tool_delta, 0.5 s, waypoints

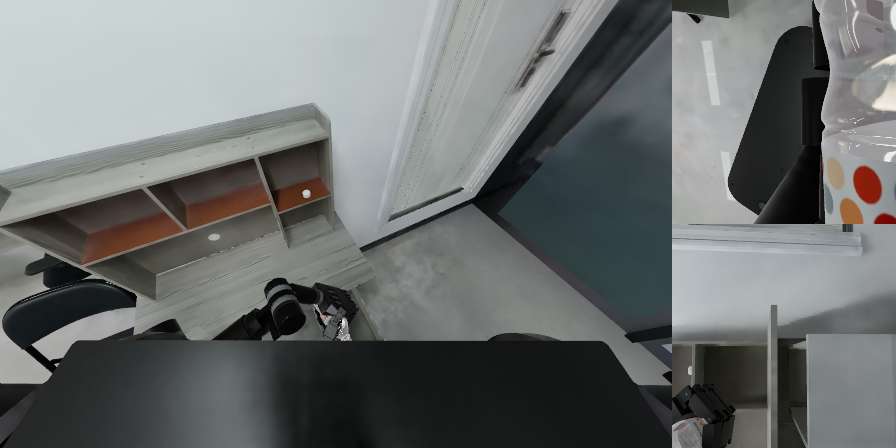R 315 964 -24, 54 36 77, -81 49 34, 105, tips -33 87 166, 37 199 218, 34 227 195, 34 245 163. L -25 832 146, 48 38 -79, 0 -90 -43, 0, tips -18 -101 152, -23 -96 118, -32 -109 91, -30 -130 68. Base. Camera 1265, 0 79 61, 100 1 0

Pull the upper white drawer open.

R500500500500500500499t500500500i500500500m501500500r501500500 L500500500500500500500t500500501i500499501m500500500r500500500 B499475482
